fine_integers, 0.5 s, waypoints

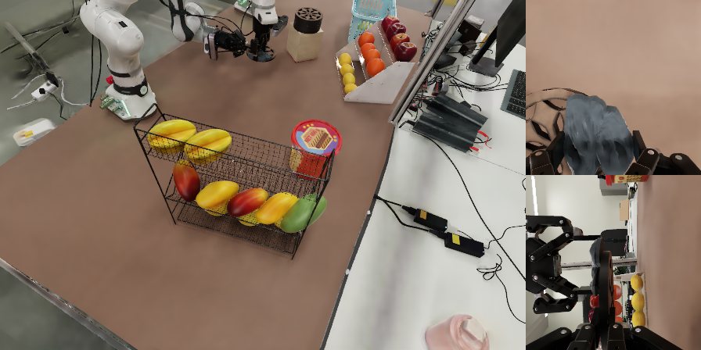R 266 -57 141, 100 7 1, 1 0 -100, 10. L 338 -104 153, 0 -2 -100, 5 -100 2, 75. Camera 855 -1143 871, -23 54 -81, 88 47 6
26606,-5659,14060,-12379,11542,-11672,1025,33822,-10416,15297,31240,788,-70,7466

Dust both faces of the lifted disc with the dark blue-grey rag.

26549,-5704,14068,-12388,11562,-11658,4,33973,-4868,14024,31371,1044,33,3494
